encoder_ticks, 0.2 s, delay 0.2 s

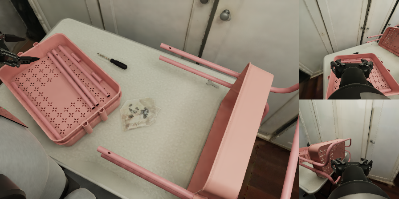R joints -103 48 80 71 39 7 -78, 304 -588 238, 85 46 -26, 47 -88 -1, 102. L joints 129 -71 -73 -136 -28 30 31, 299 333 236, 78 -23 -58, -28 -96 0, 102. Camera 103 -266 833, 38 26 -89, 57 -82 0
877,2591,2955,2855,2494,2126,1162,102,3519,1243,1214,499,1730,2388,2399,102

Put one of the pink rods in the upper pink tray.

846,2578,2962,2952,2501,2041,1248,102,3467,1303,1283,494,1759,2417,2374,50
